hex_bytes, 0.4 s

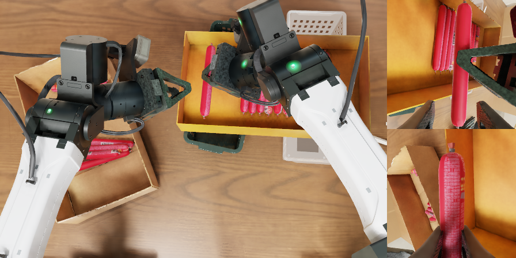R -28 657 245, -63 74 22, 74 66 -13, 16. L -81 629 207, 74 60 30, 62 -78 5, 35. Camera 875, -9 97 22, 100 9 0

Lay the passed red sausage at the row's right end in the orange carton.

84196C6476B4843794E3E8036D06F68F78FD6499D4
